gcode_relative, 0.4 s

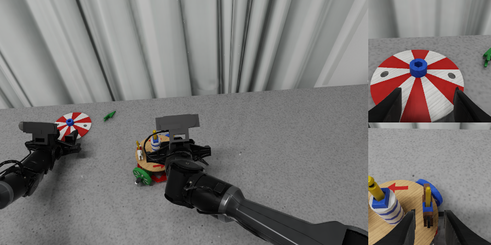R 396 -49 121, 78 5 -62, 4 -100 -3, 27. L 535 274 37, 92 -15 -37, -17 -99 0, 47. Camera 2 -30 654, 66 -7 -75, -10 -99 0

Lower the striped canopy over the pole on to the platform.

T1 G91 G1 X-0.5 Y-1.1 Z-0.8 A-0.3 B0.2 C-0.3 S26.9
T2 G91 G1 X13.9 Y3.5 Z-8.7 A-0.1 B0.3 C0.5 S45.7
